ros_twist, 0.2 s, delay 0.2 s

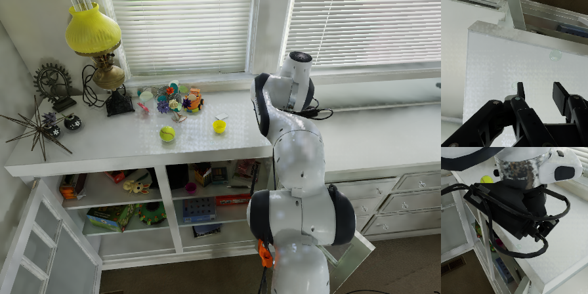R 651 -351 77, 21 -4 -98, 9 100 -3, 37. Camera -16 192 793, 64 -29 -71, -41 -91 1

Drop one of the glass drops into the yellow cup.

twist: {linear: {x: 0.017, y: -0.022, z: -0.003}, angular: {x: 0.00, y: 0.00, z: 0.00}}
gripper: {position: 0.037}
